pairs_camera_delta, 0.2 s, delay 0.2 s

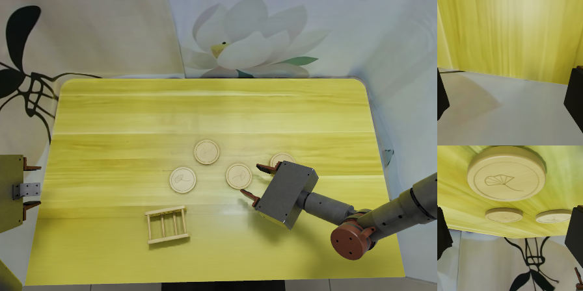R 94 94 715, -66 -20 73, -55 79 -28, 72. L -425 92 616, -4 3 100, 1 100 -3, 72. Camera 771, 3 -31 -95

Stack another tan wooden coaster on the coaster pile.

R: position x=-3 y=+4 z=+23 rotation rx=+0.1 ry=+0.3 rz=+0.2 | L: position x=+0 y=+0 z=+0 rotation rx=+0.1 ry=+0.0 rz=+0.0
